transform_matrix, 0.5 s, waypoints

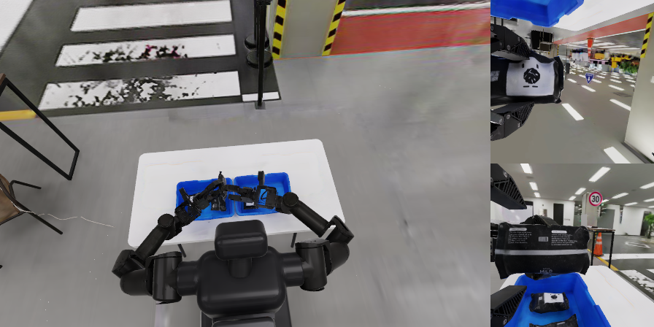R 420 67 246, 30 93 -20, 1 -21 -98, 104. L 462 64 246, 54 -82 17, 0 21 98, 61. Camera -124 -18 1422, 51 -3 -86, -8 -100 -1
right matrix: 0.955 0.014 0.297 0.420 -0.287 -0.210 0.935 0.067 0.075 -0.978 -0.196 0.246; gripper: 0.104
left matrix: 0.840 0.002 0.542 0.462 0.530 0.206 -0.822 0.064 -0.113 0.979 0.172 0.246; gripper: 0.061

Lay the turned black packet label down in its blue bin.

right matrix: 0.954 0.013 0.299 0.422 -0.290 -0.210 0.934 0.070 0.075 -0.978 -0.197 0.246; gripper: 0.028
left matrix: 0.840 0.004 0.542 0.463 0.530 0.207 -0.822 0.064 -0.115 0.978 0.172 0.246; gripper: 0.020
